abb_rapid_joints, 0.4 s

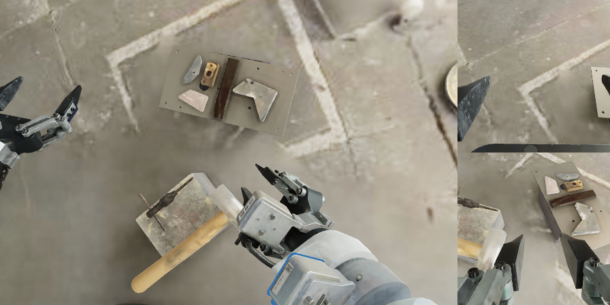R joints -93 47 12 117 1 -19 -25, 279 -95 183, 43 57 -70, 85 -53 9, 36. L joints 92 -70 -25 -115 -18 27 -4, 415 202 212, 79 -14 -59, -16 -99 2, 101. Camera 308 -201 728, 1 25 -97, 1 -97 -25
T_ROB_R: MoveAbsJ [-93.3,47.4,12.4,116.9,1.1,-19.4,-24.5], vmax, fine, tool0;
T_ROB_R: g_MoveTo 36.4;
T_ROB_L: MoveAbsJ [92.2,-69.6,-24.9,-114.7,-18.1,27.5,-4.3], vmax, fine, tool0;
T_ROB_L: g_MoveTo 101.4;

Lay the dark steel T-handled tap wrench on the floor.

T_ROB_R: MoveAbsJ [-77.9,45.6,1.2,113.1,-6.3,-20.5,-37.8], vmax, fine, tool0;
T_ROB_R: g_MoveTo 36.1;
